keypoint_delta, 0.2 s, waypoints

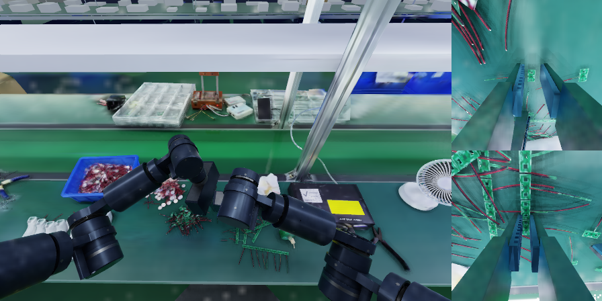R 43 633 285, 1 98 17, -99 -1 11, 7. L -41 632 317, 27 96 -7, 25 1 97, 16. Base. Head 0 46. Camera 652, 0 72 69, 100 1 0

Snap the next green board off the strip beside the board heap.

R500503500517499500486499503 L500500500502500507498500493 B500500500
